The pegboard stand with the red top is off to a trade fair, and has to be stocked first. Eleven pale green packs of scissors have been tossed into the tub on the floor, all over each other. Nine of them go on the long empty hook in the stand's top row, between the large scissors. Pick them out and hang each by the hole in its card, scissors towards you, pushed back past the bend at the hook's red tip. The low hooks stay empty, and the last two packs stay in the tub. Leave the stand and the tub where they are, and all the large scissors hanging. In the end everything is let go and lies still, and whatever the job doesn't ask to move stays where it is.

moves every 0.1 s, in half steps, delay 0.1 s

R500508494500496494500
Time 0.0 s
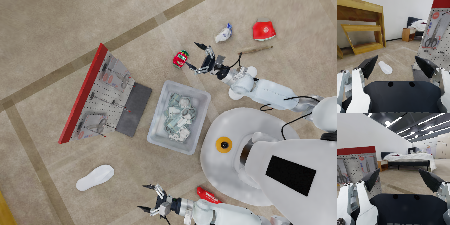C587 R521678325412480544543507590096e671689262 L464698160402511519519499598096e627689129

R499514487500492489500
R502524478501486480500
R503534471502482473500e540462551
R503536466503478471500e541458559
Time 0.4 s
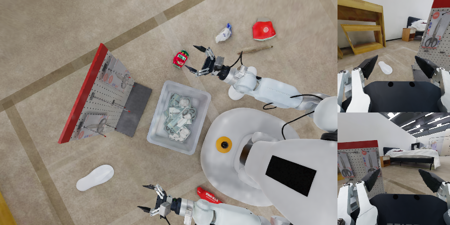C587 R521684320406494534534502594096e676685267 L464698160402511519519499598096e627689129

R501538461502476469500
R502538462502476467500
R502536462502476467500
R503536464502478469500
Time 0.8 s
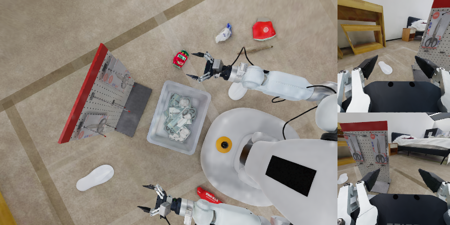C587 R521692314403514520520496598096e680678277 L464698160402511519519499598096e627689129

R502538462500478470500
R501540461500476470500
R502536462502476469500
R499538461502476469500
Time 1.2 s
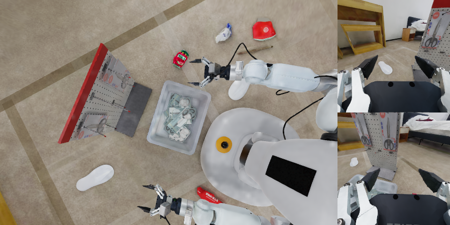C587 R522702305408539503501494600096e679672291 L464698160402511519519499598096e627689129

R498540458502476469500
R499548455502476469500
R498552453503476471500e453460591
R497532471503484481500e469458571
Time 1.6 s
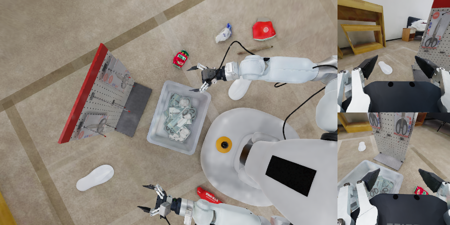C587 R522710296417556491486495599096e674668302 L464698160402511519519499598096e627689129

R500536474506484482500
R500550463504482479500
R499544466503484481500e453474554
R495542467504486483500e448472554
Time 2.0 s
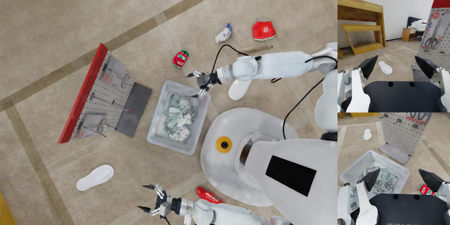C587 R522719289428567483473496596096e664664313 L464698160402511519519499598096e627689129

R500554463507482480500
R500556459505482481500
R496552458506484482500
R494554453504484483500e421466554
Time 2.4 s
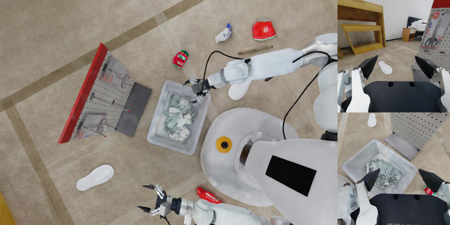C587 R521728281438575478463497593096e654662320 L464698160402511519519499598096e627689129

R498560458508482484500
R499542477506488489500
R499542472504490490500e443484524
R496550465506488489500e427486523
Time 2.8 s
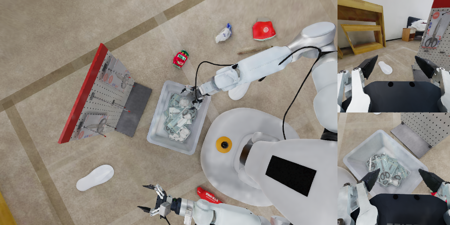C587 R521738274447581475455497589096e641658327 L464698160402511519519499598096e627689129

R497560456508484488500
R495540467505488491500
R497542467505490491500e440496505
R496550465507488491500
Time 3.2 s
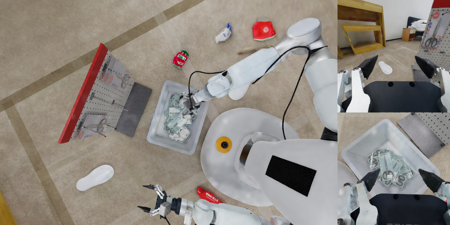C587 R520747267455586475447497585096e628657329 L464698160402511519519499598096e627689129

R497560451506484489500
R495540467504490494500
R494542470506490493500
R496552463507488491500e422498489
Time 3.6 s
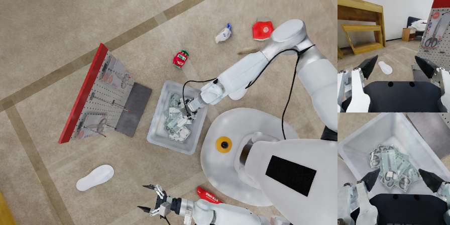C587 R520757260462589475440497580096e615658328 L464698160402511519519499598096e627689129

R495554457506486489500
R496540469506490493500
R496532476504492494500
R497530477502494495500e448492489
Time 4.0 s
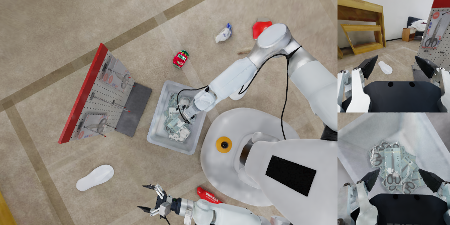C587 R520766252470592475434499575096e602658325 L464698160402511519519499598096e627689129

R496526480502494495500e448488489
R497522488505494496500
R498516490503496497500
R500514489e465484493
